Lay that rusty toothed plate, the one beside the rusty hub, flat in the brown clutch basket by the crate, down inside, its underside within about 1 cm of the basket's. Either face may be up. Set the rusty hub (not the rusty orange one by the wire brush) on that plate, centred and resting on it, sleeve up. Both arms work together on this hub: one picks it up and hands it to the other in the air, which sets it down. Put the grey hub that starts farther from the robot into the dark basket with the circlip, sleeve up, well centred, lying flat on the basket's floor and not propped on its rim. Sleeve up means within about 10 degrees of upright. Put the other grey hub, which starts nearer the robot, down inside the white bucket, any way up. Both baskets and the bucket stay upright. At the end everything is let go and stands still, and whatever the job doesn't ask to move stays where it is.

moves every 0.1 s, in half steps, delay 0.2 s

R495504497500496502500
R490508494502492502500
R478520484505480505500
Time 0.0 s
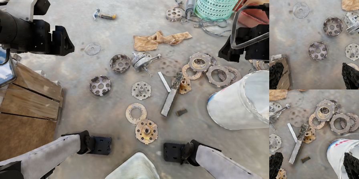C568 R570565299504588548599501490094 L441562308506588547599499490094

R465522479510470508500
R453522471517460511493
R445522471521452514493
R438526470524446515493
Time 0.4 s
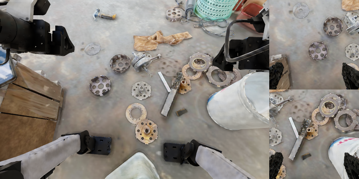C568 R567571296498589546600503498093 L441562308506588547599499490094

R435526473524442517500
R433526474526440517495
R431524474526440517500
R428524471527440519494
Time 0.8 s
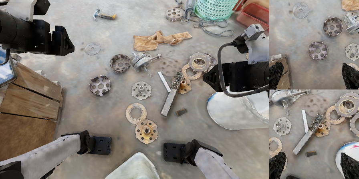C568 R560578289481586548597510520084 L441562308506588547599499490094

R428522469527440519500
R427522465527440519494
R426522461525440521500
R425524457523440522495
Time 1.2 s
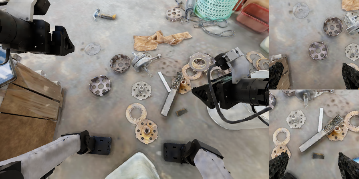C568 R551586284462580546587515546077 L441562308506588547599499490094

R424524453522442524500
R421524448520442524495
R420524444518444525500
R418522444516444527494
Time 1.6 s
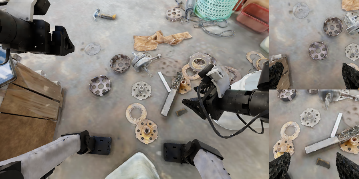C568 R543593279446574540570514570070 L441562308506588547599499490094

R418522442514442528500
R420522442514442528495
R424526441512444528500
R426528442510446528494
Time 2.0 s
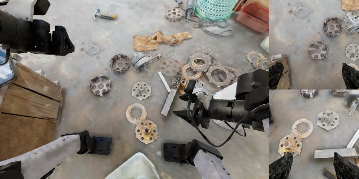C568 R534600273432568528547512587063 L441562308506588547599499490094

R431530447510448528500
R435532455514450528494
R438532460517452529500
R441532462517452529495
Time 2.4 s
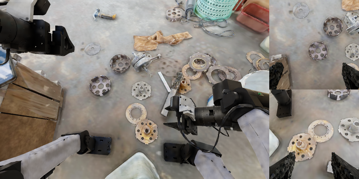C568 R524608264421561508519511598056 L441562308506588547599499490094

R443530465516454527500
R456514479513470524500
R464514483511476522500
R468514486509482521500
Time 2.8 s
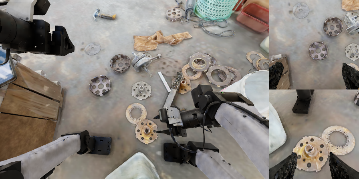C568 R516617257417555488490507599051 L441562308506588547599499490094

R467518481502480520500
R474508485501488516500
R479504490499492515500
R483502489499496515500
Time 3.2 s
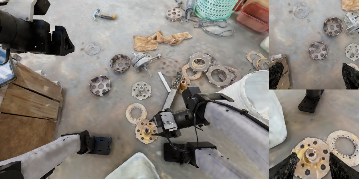C568 R513622255417552480478502598051 L441562308506588547599499490094

R483504487495496513500
R484504485495496513500
R485502487493498514500
R487502486492500512500
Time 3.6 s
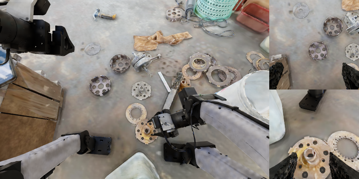C568 R512625255417552479474498597051 L441562308506588547599499490094

R487500486492500512500
R487496488492500512500
R489492488490500512500
R489486488490502512500
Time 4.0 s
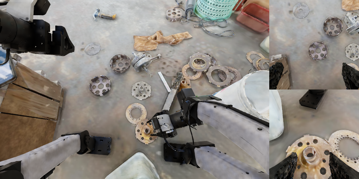C568 R511628255417551478473497596051 L441562308506588547599499490094

R489484486490502510500
R489482486490502510500
R489482486488502511500
R491484486490502510500
